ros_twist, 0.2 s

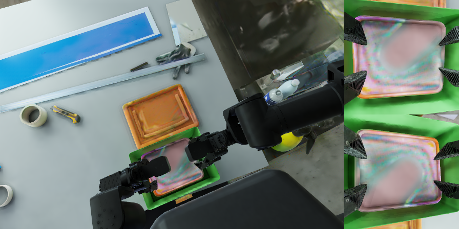R 219 -72 144, -1 41 -91, 100 4 1, 49. L 209 94 145, 1 -29 -96, -100 -4 0, 49. Camera 167 31 986, 26 -9 -96, -33 -94 0

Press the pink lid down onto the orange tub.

right_twist: {linear: {x: -0.002, y: -0.002, z: -0.014}, angular: {x: -0.01, y: 0.01, z: 0.00}}
right_gripper: {position: 0.050}
left_twist: {linear: {x: 0.000, y: -0.001, z: -0.018}, angular: {x: 0.00, y: 0.00, z: 0.00}}
left_gripper: {position: 0.050}
